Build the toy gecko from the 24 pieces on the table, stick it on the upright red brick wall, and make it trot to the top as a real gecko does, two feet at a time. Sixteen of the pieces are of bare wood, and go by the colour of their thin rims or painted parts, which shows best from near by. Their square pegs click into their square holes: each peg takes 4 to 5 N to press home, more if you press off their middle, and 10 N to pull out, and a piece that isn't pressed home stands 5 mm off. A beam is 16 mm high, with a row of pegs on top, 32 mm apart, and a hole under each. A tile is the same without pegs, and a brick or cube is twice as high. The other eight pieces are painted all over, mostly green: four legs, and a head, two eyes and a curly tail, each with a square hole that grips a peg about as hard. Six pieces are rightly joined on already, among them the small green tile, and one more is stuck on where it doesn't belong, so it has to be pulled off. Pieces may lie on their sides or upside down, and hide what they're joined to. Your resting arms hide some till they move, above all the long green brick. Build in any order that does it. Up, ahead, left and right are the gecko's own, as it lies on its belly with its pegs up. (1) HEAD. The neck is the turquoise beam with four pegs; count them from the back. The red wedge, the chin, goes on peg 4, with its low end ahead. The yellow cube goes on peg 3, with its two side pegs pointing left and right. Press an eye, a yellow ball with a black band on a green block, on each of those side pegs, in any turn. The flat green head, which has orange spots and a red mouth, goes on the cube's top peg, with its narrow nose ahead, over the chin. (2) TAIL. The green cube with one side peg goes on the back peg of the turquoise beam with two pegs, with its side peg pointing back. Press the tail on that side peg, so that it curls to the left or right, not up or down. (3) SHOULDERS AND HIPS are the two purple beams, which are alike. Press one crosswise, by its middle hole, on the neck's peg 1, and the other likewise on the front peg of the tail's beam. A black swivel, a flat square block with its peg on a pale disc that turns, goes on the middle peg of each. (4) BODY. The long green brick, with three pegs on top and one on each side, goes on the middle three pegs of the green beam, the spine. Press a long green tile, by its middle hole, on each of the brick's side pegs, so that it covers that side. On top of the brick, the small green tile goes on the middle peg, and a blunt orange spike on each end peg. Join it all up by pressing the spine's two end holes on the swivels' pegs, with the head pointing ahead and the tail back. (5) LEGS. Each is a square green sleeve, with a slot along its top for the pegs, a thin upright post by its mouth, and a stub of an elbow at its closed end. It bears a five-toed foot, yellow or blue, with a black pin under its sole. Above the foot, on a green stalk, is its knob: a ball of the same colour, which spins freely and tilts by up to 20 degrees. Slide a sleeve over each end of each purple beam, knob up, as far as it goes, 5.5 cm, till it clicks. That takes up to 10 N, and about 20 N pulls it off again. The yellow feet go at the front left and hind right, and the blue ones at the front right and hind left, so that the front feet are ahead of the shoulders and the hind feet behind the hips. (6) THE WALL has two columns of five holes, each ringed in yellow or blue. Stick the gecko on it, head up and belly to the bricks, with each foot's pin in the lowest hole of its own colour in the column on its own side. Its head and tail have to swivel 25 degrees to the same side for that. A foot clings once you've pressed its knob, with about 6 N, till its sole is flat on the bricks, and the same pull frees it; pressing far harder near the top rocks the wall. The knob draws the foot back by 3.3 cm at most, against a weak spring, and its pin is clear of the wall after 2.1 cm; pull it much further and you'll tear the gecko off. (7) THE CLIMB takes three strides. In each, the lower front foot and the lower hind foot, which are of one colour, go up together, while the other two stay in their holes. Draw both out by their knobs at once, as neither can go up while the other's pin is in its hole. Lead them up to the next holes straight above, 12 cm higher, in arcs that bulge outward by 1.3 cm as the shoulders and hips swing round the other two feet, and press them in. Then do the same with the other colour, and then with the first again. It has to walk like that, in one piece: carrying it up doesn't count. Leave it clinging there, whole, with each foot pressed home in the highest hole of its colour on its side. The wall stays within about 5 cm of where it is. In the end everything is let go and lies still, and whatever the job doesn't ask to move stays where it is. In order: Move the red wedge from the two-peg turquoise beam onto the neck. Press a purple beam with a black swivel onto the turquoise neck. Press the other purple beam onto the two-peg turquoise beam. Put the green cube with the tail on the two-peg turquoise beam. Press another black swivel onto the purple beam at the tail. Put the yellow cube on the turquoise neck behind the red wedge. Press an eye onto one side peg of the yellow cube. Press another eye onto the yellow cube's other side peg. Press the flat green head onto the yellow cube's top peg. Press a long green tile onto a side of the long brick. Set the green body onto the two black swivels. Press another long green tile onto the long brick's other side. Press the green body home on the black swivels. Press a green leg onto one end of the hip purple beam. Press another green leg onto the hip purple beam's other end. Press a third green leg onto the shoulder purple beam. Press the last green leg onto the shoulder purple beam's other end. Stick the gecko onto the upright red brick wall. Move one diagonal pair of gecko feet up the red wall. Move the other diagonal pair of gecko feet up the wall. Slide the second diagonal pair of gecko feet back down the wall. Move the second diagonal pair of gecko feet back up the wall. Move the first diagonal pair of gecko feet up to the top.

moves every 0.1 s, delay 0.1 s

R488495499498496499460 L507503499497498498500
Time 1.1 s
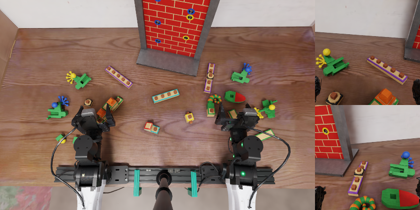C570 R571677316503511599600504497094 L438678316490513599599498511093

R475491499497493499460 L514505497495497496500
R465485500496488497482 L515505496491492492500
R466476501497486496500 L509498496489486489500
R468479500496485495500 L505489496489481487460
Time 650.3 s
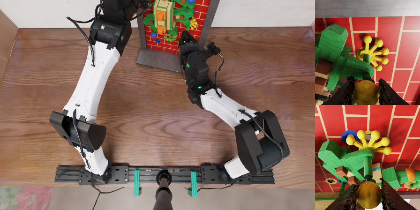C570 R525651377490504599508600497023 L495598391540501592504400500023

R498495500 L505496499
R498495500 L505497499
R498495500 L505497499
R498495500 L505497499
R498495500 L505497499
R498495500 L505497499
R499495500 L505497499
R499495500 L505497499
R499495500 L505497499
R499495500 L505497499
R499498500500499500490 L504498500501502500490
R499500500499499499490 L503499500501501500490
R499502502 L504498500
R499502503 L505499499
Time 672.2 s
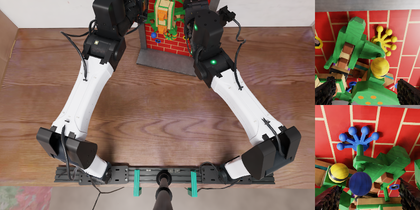C570 R526616380493506600510599495060 L492603382541505591505400503061

R492493502502495502500
R491493502502495502500
R491493502502495502500
R491492502503495502500
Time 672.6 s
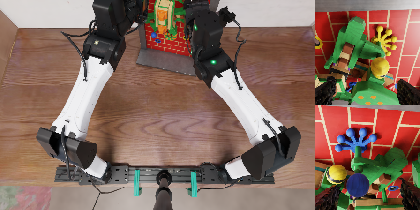C570 R527617380494507600511599494062 L492603382541505591505400503061

R492491493503495502500
R492491484503495502500
R496494473503494502500
R499497467503494503500
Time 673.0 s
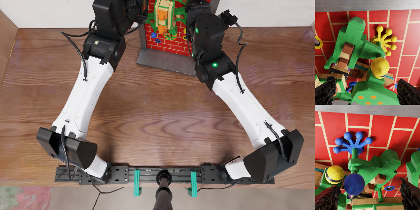C570 R529618377495508600511599493062 L492603382541505591505400503061

R496510473503494503500 L501496502
R494522483503494503500 L502493504
R491528492501493502500 L503491504
R488534498499493501500 L503486506
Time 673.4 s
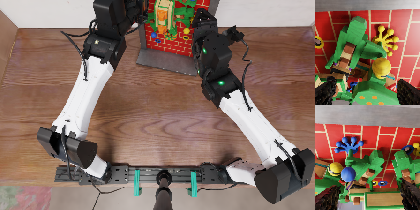C570 R533623368496506600510599494062 L492604382541506591506400504061

R487532500501493502500 L503481505
R487526501502493503500 L502480505
R486528504501493502500 L502484505
R485527507501493502500 L502489505
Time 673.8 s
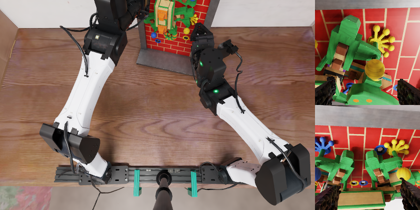C570 R534635366496507600510599493062 L493601384541506591506400504061

R484529509500493502500 L501492505
R484525509498493501500 L501493504
R483521511498492501500 L500492503
R482515512500492502500 L499491502
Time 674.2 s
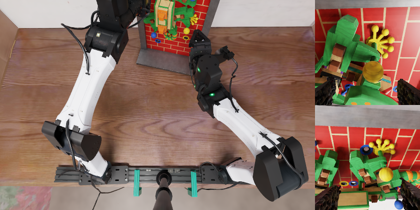C570 R534643367496508600510599493062 L494601385542506591506400504061

R481517512500492501500 L499491502
R481519511499492501500 L499491502
R482514510500492501500 L499492502
R482510510500492501500 L499492502
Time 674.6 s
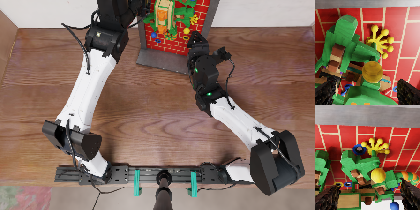C570 R533647369496508600509599493062 L494601385542506591506400504061

R481508511500492501500 L499491502
R480508513500492501500 L499491502
R480506514500492502500 L499492502
R480502513501492502500 L499492502
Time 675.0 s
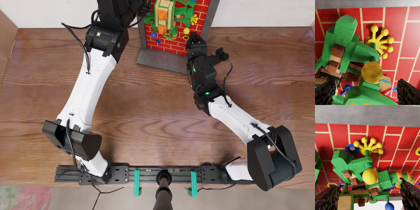C570 R532650370496510599510599491062 L494601385542506591506400504061

R481496511503492503500 L499492501
R481492510503492503500 L499492501
R482491509503492503500 L499492501
R482492509503492503500 L499492501
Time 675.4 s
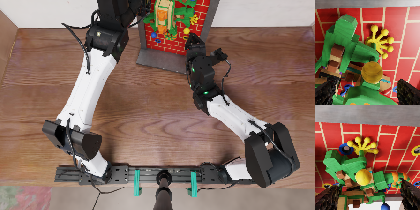C570 R532652371496510599510599490062 L494601385542506591506400504061

R482492509503492503500 L499492501
R482492509503492503500 L498493501
R482492509503492503500 L498496501
R482492509503492502500 L499499501
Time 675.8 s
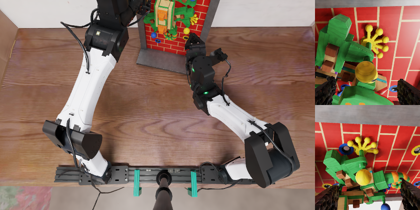C570 R531652371495510599510599491062 L495599385542505591505400503061

R484493507502493502500 L499500502
R488493505502495502500 L499500502
R490493504502496501500
R491494504502496501500
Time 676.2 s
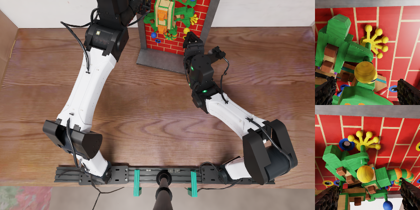C570 R529652372493510599510599491062 L495599385542505591505400503061

R492493503502496501500
R492493503502496501500
R492494503502496501500
R492494503502497501500
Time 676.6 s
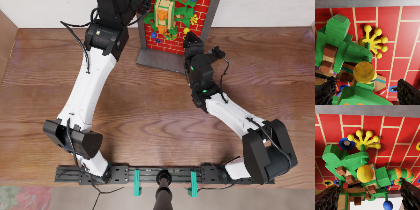C570 R529652372492509599509599492062 L495599386541505591505400503061

R492494503502497501500
R492494503501497501500
R493494503501497501500
R493494503501497501500
R493495503501497501500
R492495503501497501500
R493495503501497501500
R493495503501497501500
R493495503501497501500
R493495503501497501500
R493495503501497501500
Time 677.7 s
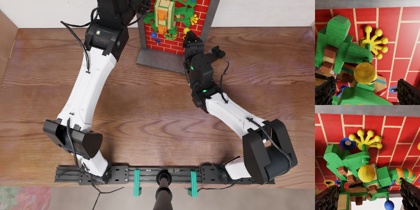C570 R529651373492509599509599492062 L495599386541505591505400503061

R494497502501497500500
R496500501
R497500501
R498500501
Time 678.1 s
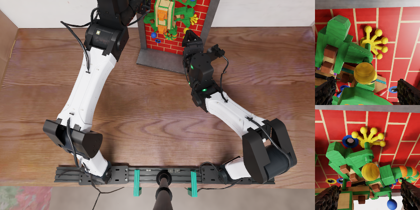C570 R528650373490508599509599493062 L495599386541505591505400503061

R498499501
R498499500
R498498500
R499498500
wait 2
R499498500
R499498500
R498499509501499500488 L501501505500500500488
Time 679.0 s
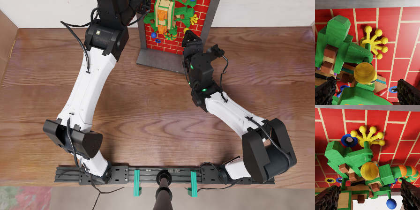C570 R528651373490508599509599492062 L495599386541505591505400503061

R497500515501500500488 L501502509500500500488
R496502514500500500494 L501503509499500500494
R500503513 L502504508
R501500512 L503502506
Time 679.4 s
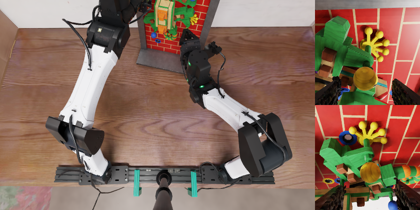C570 R526651377489508599508599493051 L495599388541505591505400503050

R502500512 L502500505
R502502511 L502500505
R502503509 L501501504
R502503509 L502501504
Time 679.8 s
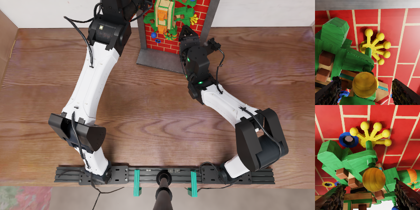C570 R525650380489507599508599493051 L496599389541505591505400503050

R502503509 L502502504
R503503510 L502501504
R503503507 L501502502
R503503504
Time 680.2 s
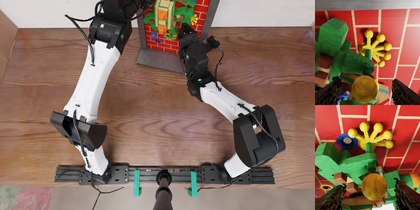C570 R525651383489507599508599494051 L496599391541505591505400503050

R503502502
R503503502
R503503502
R503503502
R503503502
R503503502
R503502501
R502502501
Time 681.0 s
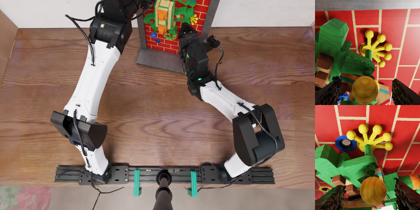C570 R525651383489508599508599493051 L496599391541505591505400503050

hold
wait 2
R502502500499501499500 L499502501
R504503500499502499500 L498502501500499500500
R504502500499502499463 L499502501500499500463
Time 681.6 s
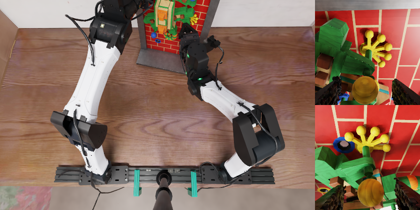C570 R525652383490509599508599492051 L496599391541505591505400503050

R503501500500501499463 L499502501500499500463
R503500500500501499484 L499503501499499500483
R502500500500501499491 L499502501500499500491
R502500500500501499491 L499502501500499500491
